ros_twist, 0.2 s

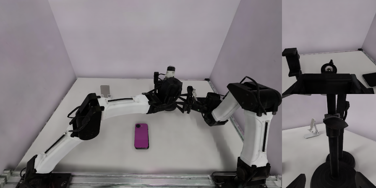R 405 -201 115, 49 87 -4, 87 -49 -5, 71. L 407 -144 240, 96 -25 -14, -24 -97 8, 71. Camera -175 8 661, 75 0 -66, 1 -100 1

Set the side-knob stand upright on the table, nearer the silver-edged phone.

right_twist: {linear: {x: 0.036, y: 0.054, z: -0.021}, angular: {x: 0.02, y: -0.03, z: -0.04}}
right_gripper: {position: 0.070}
left_twist: {linear: {x: 0.000, y: 0.000, z: 0.000}, angular: {x: 0.00, y: 0.00, z: 0.00}}
left_gripper: {position: 0.057}
